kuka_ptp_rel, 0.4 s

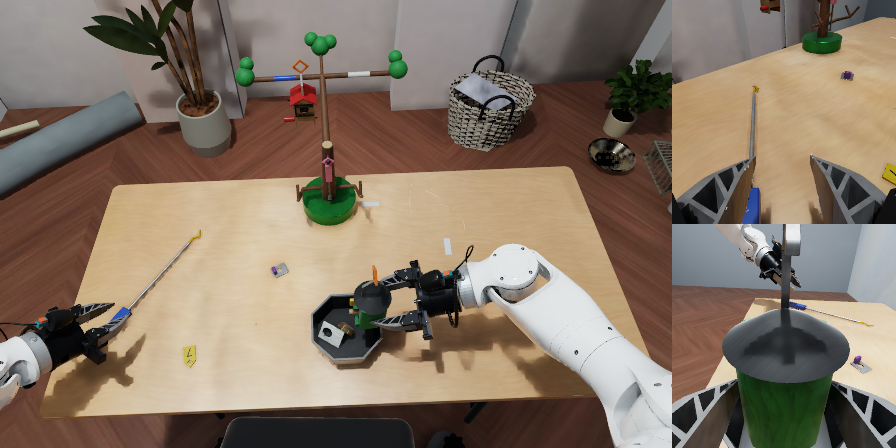R joints -45 -41 24 -76 46 -12 65, 400 -73 142, -7 94 -33, 100 8 0, 56. L joints 50 -5 -3 -75 -74 -27 -34, 412 420 80, 70 -53 -48, -61 -79 -3, 37. Camera 5 -15 974, 57 1 -82, 1 -100 -1

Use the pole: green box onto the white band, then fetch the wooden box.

R: GRIP(15.5)
L: PTP_REL {A1 2.94, A2 -1.65, A3 1.54, A4 5.61, A5 -6.04, A6 -4.86, A7 -2.19}
L: GRIP(37.4)
